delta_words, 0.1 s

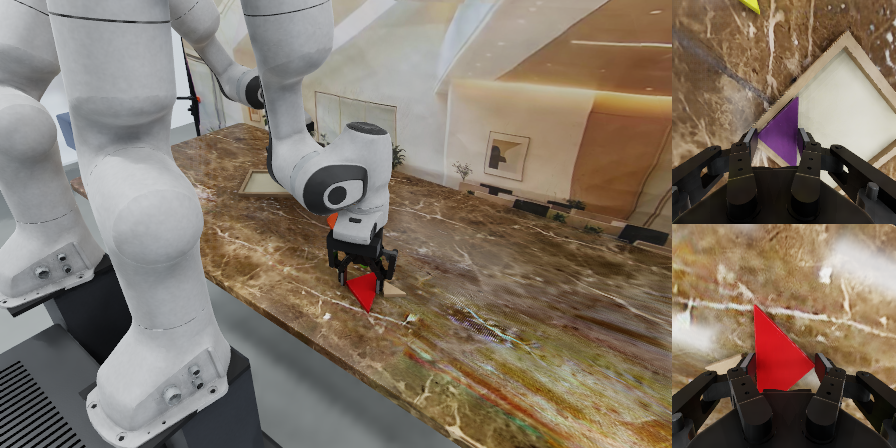R 51 558 641, 0 100 0, -95 0 32, 64. L -148 546 1163, 0 100 0, -74 0 -67, 43. Camera 578, 0 54 84, 100 0 0

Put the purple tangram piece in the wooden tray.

R left 1 down 2 near 1 tipaway 0 close 40 L down 1 tipaway 0 close 40
